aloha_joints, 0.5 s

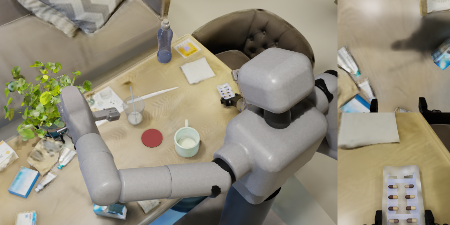R joints -25 11 -17 -116 31 29 -47, 363 -252 35, 71 -27 -65, -35 -94 1, 58. L joints -123 60 134 -82 -15 10 -80, 437 427 225, 1 8 -100, -99 10 0, 58. Camera -311 648 1521, 44 -36 -83, -64 -77 0
[-2.145, 1.047, 2.339, -1.436, -0.264, 0.172, -1.389, 0.82, -0.439, 0.186, -0.290, -2.025, 0.544, 0.507, -0.815, 0.82]

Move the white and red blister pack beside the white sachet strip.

[-2.145, 1.047, 2.339, -1.436, -0.264, 0.172, -1.389, 0.82, -0.329, 0.015, -0.460, -2.239, 0.547, 0.778, -1.126, 0.23]
